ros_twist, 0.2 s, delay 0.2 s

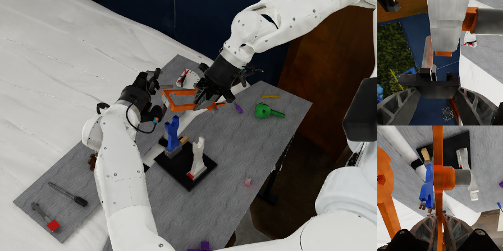R 433 -54 383, 30 53 -79, -89 46 -3, 8. L 573 -24 425, 35 -90 -24, 18 32 -93, 40. Camera 108 450 1038, 36 -52 -78, -82 -57 0

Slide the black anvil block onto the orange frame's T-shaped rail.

right_twist: {linear: {x: -0.001, y: 0.002, z: 0.000}, angular: {x: 0.00, y: 0.00, z: 0.00}}
right_gripper: {position: 0.000}
left_twist: {linear: {x: -0.004, y: 0.001, z: -0.002}, angular: {x: 0.00, y: 0.00, z: 0.00}}
left_gripper: {position: 0.000}
